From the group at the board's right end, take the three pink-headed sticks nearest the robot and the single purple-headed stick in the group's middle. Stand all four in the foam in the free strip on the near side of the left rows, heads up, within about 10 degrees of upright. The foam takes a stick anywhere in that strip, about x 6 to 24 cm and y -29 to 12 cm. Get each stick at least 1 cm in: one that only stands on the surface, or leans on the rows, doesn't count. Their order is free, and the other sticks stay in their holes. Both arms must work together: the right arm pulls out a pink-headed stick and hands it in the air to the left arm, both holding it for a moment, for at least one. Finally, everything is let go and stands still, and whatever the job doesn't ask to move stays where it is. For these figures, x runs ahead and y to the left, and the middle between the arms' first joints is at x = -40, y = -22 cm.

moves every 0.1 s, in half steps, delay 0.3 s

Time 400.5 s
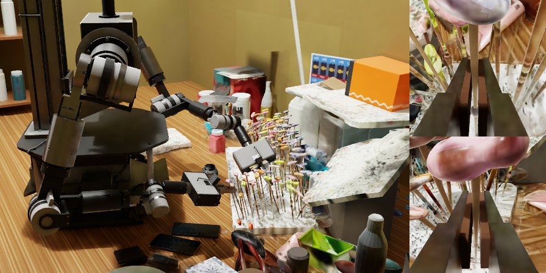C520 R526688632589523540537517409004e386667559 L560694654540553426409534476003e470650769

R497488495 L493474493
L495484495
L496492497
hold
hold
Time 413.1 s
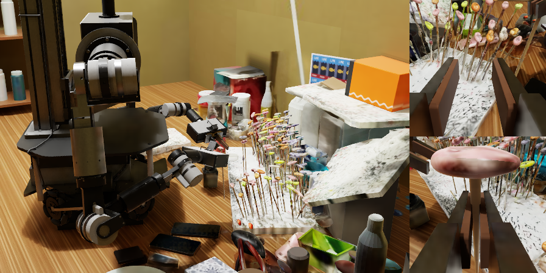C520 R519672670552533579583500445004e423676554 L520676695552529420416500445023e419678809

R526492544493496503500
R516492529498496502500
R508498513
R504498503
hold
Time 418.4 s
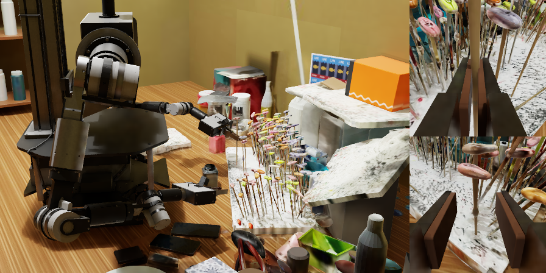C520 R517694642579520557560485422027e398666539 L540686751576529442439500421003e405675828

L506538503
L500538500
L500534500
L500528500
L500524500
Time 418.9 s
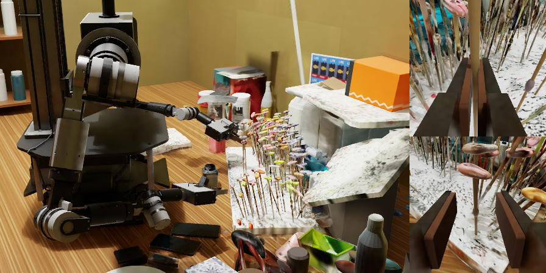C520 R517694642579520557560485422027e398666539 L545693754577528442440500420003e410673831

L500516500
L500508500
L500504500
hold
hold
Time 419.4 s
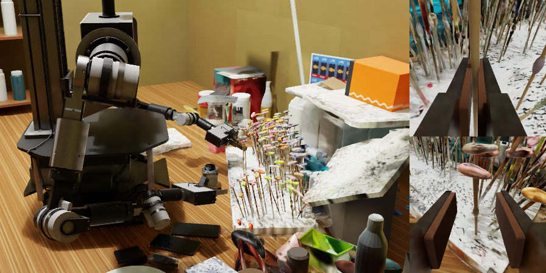C520 R517694642579520557560485422027e398666539 L545700754577529443440500420003e410673831

hold
R508504503 L498500498500500500531
R513510508 L498500498500500500531
R524518516500498502500 L493498505500500500510
R535524523 L486496512
R539520524 L471490522
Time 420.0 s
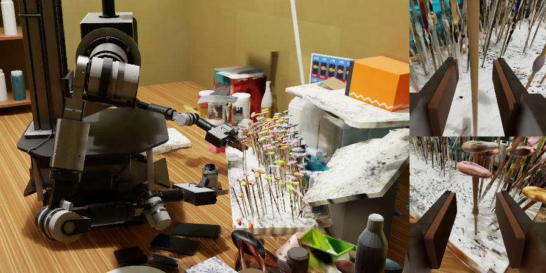C520 R518695642579520557560485422027e399667540 L545700754577529442440500420028e409673832

R537518525 L457484530
R531512523 L455486532
R527506520e533512513 L455486532
R520502515e525508508 L466490523
R513500508 L478496515
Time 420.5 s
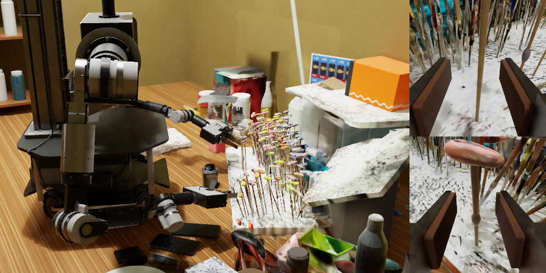C520 R527701648579521558561485422027e408672545 L538697759577528442440501420033e403671837

R508498503500498498479 L489498507
R502500500500498500479
hold
hold
hold
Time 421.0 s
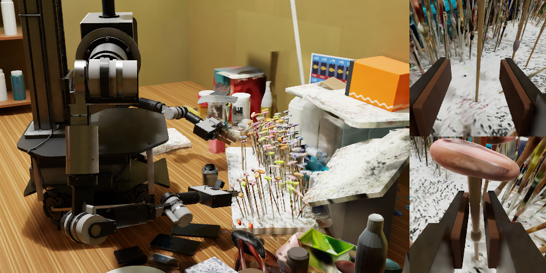C520 R530702651578521559562485423007e413673547 L532695764577529442440501420033e397669842

hold
R498492500
R496486499
R492476499
R486464496e466496513
R486462496e461496517
R486464496
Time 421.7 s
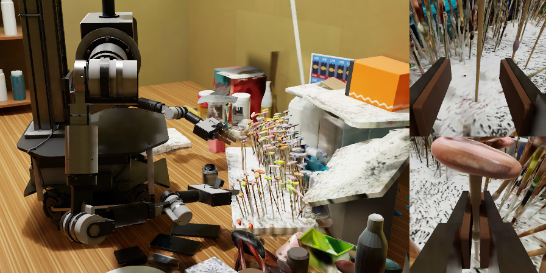C520 R530699651578521559562486423004e412673547 L531695764577529442440500420033e397669842

R490472497
R494482499
R498492500
hold
hold
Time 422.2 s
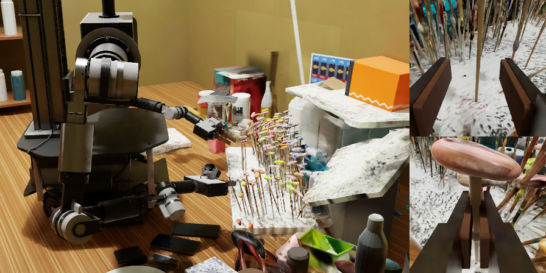C520 R526690650578521559562486423004e404672549 L531695764577529442440500420033e397669842

hold
R493496505502498502500
R487492508503496505500
R477486519505490511500
R469482530506486515500
R479476548499484518500
R487474563495480521500
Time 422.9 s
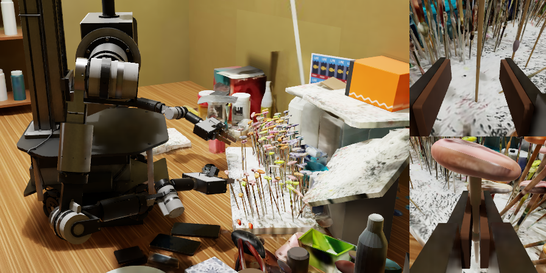C520 R524689652576523561565489425004e405672550 L531695764577529442440500420033e397669842

R510470574489482521500
R526472585481480518500
R542472589486486512500
R552480588491490509500
R559488585495496505500
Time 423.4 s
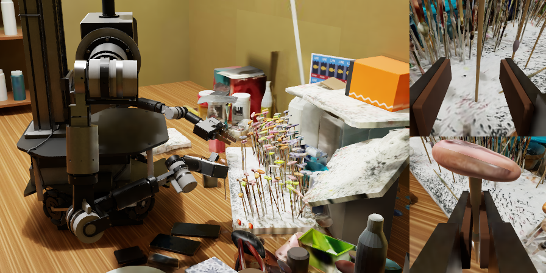C520 R520684668557542571579499438004e414677564 L531695764577529442440500420033e397669842

R565496582
R563502580
R562504575500502500500
R550514560
R538522548
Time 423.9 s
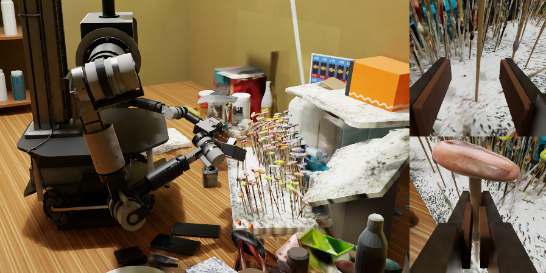C520 R536682691550550571582500442004e437679590 L531695764577529442440500420033e397669842

R522532527
R510538514
R503540505
R500538500
R498536500
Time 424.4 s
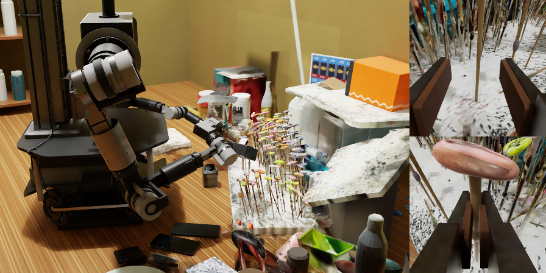C520 R546689704551550570581500442004e446677599 L531695764577529442440500420033e397669842

R498532500
R500528500
R500524500
R498516500
R498510500
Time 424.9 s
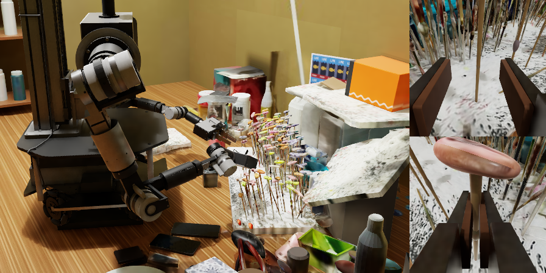C520 R547698704551550570581500442004e446677597 L531695764577529442440500420033e397669842

R500504500
Re507500493
hold
hold
hold
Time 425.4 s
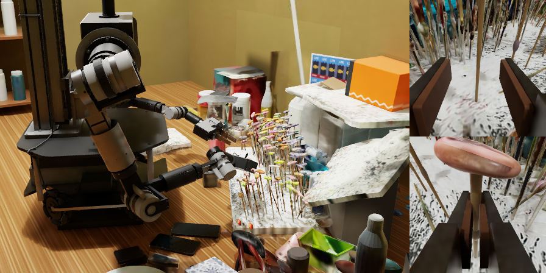C520 R547701704551550570581500442004e446677597 L531695764577529442440500420033e397669842

hold
R500502498500502500531
R500502498500502500531
R500500500500500500510
hold
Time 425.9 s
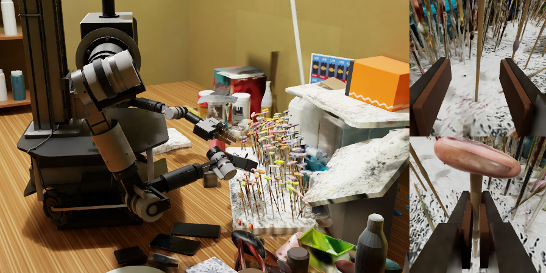C520 R547701704551550570581500442014e446677596 L531695764577529442440500420033e397669842

hold
hold
R495496493
R490490486
R482482473
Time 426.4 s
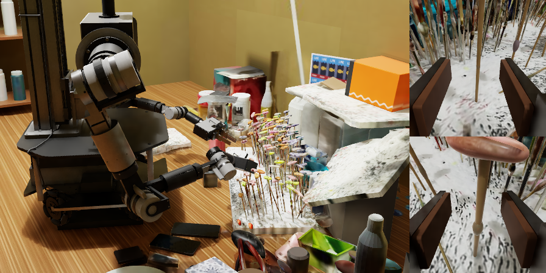C520 R547701704551550570581500441034e446678595 L531695764577529442440500420033e397669842

R473474462
R471474460
R471474460
R480480471
R488488482
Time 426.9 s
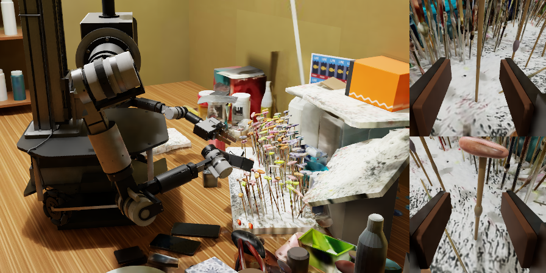C520 R542696698551550570581500441034e441679592 L531695764577529442440500420033e397669842

R493494491
hold
hold
hold
hold
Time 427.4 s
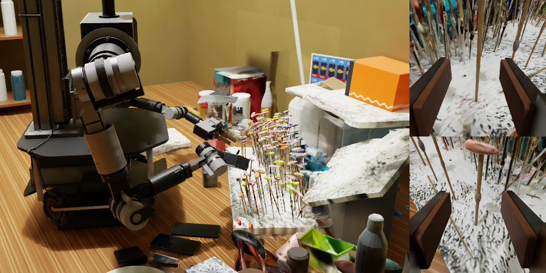C520 R538692692551550570581499441034e437679587 L531695764577529442440500420033e397669842

hold
hold
hold
hold
hold
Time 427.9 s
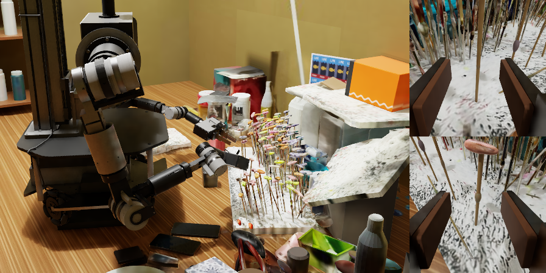C520 R538692692551550570581500441034e437679587 L531695764577529442440500420033e397669842

hold
hold
hold
hold
hold
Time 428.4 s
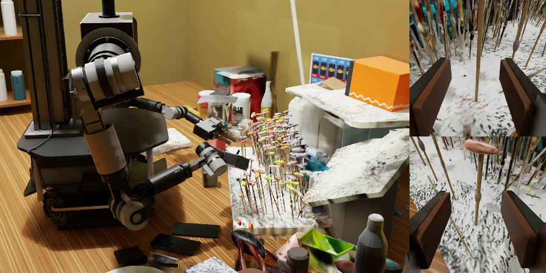C520 R538692692551550570581500441034e437679587 L531695764577529442440500420033e397669842

done
